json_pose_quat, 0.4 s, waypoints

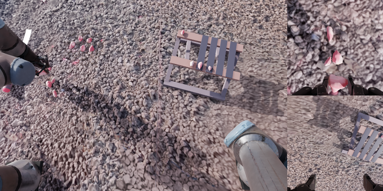R 380 -539 418, 47 2 -88, -2 100 1, 87. L 455 444 64, 0 0 -100, -28 96 0, 38. Camera 66 -5 764, 34 -2 -94, -3 -100 1
{"right": {"position": [0.380, -0.539, 0.418], "rotation": [0.244, -0.006, 0.970, 0.009], "gripper": 0.087}, "left": {"position": [0.455, 0.444, 0.064], "rotation": [0.001, 0.143, -0.990, 0.000], "gripper": 0.038}}

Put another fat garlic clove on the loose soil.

{"right": {"gripper": 0.088}, "left": {"position": [0.568, 0.366, 0.063], "rotation": [-0.001, 0.143, -0.990, 0.001], "gripper": 0.000}}
